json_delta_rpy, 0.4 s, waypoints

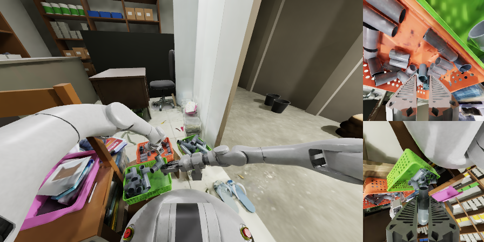R 404 121 197, 11 89 -44, -87 30 39, 36. L 649 302 65, 36 44 -83, -80 60 -3, 41. Base. Camera 39 23 759, 84 0 -54, 0 -100 0

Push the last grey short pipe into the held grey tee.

{"right": {"position": {"x": -0.1, "y": 0.0, "z": 0.0}, "grip": 0.00}, "left": {"position": {"x": 2.3, "y": 6.8, "z": -8.3}, "rotation": {"roll": -0.2, "pitch": -0.1, "yaw": 0.1}, "grip": 0.35}}
